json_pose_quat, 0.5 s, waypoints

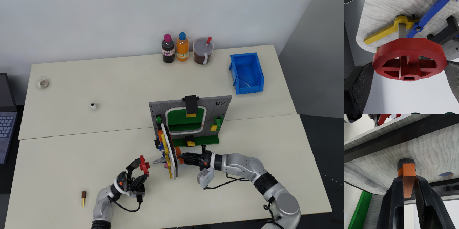R 325 -15 184, 27 94 -20, 39 8 92, 11. L 310 119 160, 43 -79 44, 85 18 -50, 74. Camera 79 22 1017, 44 -2 -90, -8 -100 -2
{"right": {"position": [0.325, -0.015, 0.184], "rotation": [0.027, -0.241, -0.736, -0.632], "gripper": 0.011}, "left": {"position": [0.310, 0.119, 0.160], "rotation": [0.574, 0.126, 0.512, -0.626], "gripper": 0.074}}

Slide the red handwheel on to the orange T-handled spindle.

{"right": {"gripper": 0.000}, "left": {"position": [0.312, 0.117, 0.171], "rotation": [0.581, 0.140, 0.500, -0.626], "gripper": 0.061}}
